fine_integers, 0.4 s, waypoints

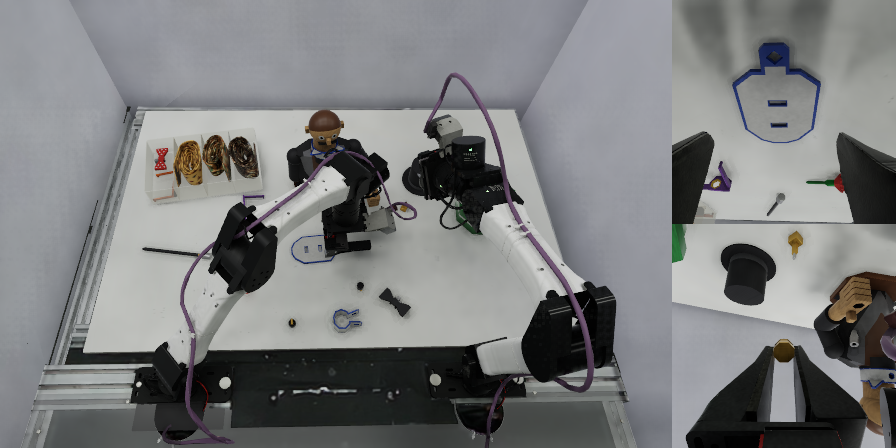R 389 -214 191, 78 23 -58, -34 94 -8, 17. L 317 1 58, 0 -1 -100, -100 -9 0, 91. Camera -170 17 962, 50 -3 -87, -2 -100 3
38893,-21416,19055,-4173,21537,1106,1691,31743,82,5808,23209,-21119,142,9058

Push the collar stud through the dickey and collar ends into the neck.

38858,-21441,18921,-4151,21579,1081,0,31732,186,2164,23285,-21023,168,9180
